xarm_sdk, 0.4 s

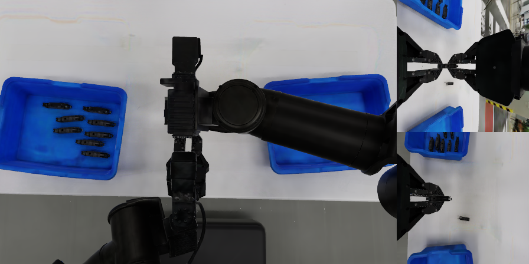R 441 33 134, 13 0 -99, 1 -100 0, 13. L 397 32 115, 79 0 -62, 1 -100 1, 13. Camera 300 8 851, 14 0 -99, 2 -100 0
right.set_servo_cartesian([440.5, 32.8, 134.1, 179.8, -7.2, 0.6])
right.set_gripper_position(109)
left.set_servo_cartesian([396.6, 31.5, 114.6, 179.4, -52.0, 1.0])
left.set_gripper_position(108)

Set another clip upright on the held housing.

right.set_servo_cartesian([440.8, 32.5, 132.6, 179.7, -7.3, 0.7])
right.set_gripper_position(0)
left.set_servo_cartesian([396.7, 32.0, 114.4, 179.4, -52.0, 1.0])
left.set_gripper_position(0)
